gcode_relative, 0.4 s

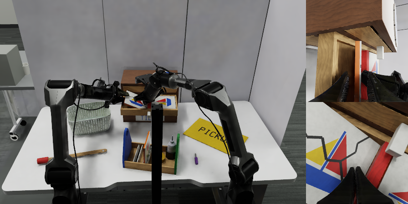R 443 24 173, 51 26 -82, 45 -89 0, 0. L 456 117 198, 39 -84 -38, -3 -42 91, 23. Camera -657 28 870, 84 -3 -54, -4 -100 0

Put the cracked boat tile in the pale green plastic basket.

T1 G91 G1 X0.9 Y0.2 Z1.2
T2 G91 G1 X4.3 Y-8.1 Z-3.7 A0.0 B0.0 C0.0 S22.2
